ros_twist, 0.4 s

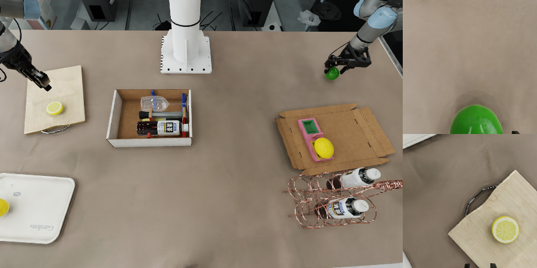R 360 -507 204, 0 0 -100, -51 -86 0, 26. L 163 759 35, 0 0 -100, -8 -100 0, 82. Camera 855 -9 799, -43 7 -90, 6 100 5

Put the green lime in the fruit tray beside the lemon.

right_twist: {linear: {x: 0.000, y: 0.000, z: 0.000}, angular: {x: 0.00, y: 0.00, z: 0.00}}
right_gripper: {position: 0.026}
left_twist: {linear: {x: -0.002, y: -0.001, z: 0.011}, angular: {x: 0.00, y: 0.00, z: 0.01}}
left_gripper: {position: 0.042}
